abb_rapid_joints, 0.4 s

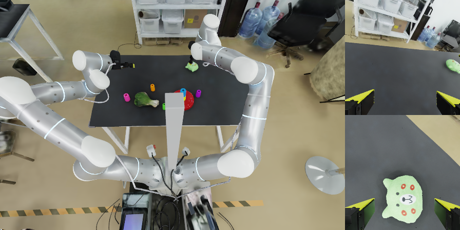R joints 23 -58 -20 73 -25 36 -23, 830 -206 91, 15 16 -98, 76 -65 1, 85. L joints 17 -27 -4 114 14 85 25, 690 277 169, 57 -49 -66, -32 -87 38, 85. Camera -182 -13 1023, 49 -2 -87, -1 -100 1
T_ROB_R: MoveAbsJ [23.2,-57.7,-19.8,72.7,-25.0,36.5,-22.6], vmax, fine, tool0;
T_ROB_R: g_MoveTo 85.0;
T_ROB_L: MoveAbsJ [16.6,-27.3,-4.1,113.8,14.3,85.1,25.0], vmax, fine, tool0;
T_ROB_L: g_MoveTo 85.0;

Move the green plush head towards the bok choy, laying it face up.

T_ROB_R: MoveAbsJ [20.5,-61.7,-19.9,71.5,-25.0,39.5,-23.3], vmax, fine, tool0;
